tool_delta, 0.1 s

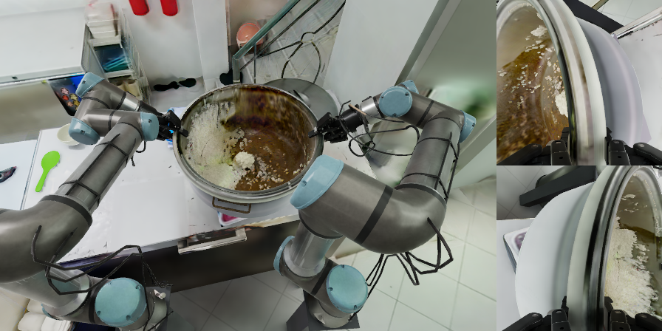R 229 777 648, -77 63 0, -63 -77 1, 38. L -219 773 648, 72 70 0, -70 72 0, 38. Camera 1081, 1 82 57, 100 -1 0

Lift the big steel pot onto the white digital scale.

R499499501500500500463 L500495503502500501462
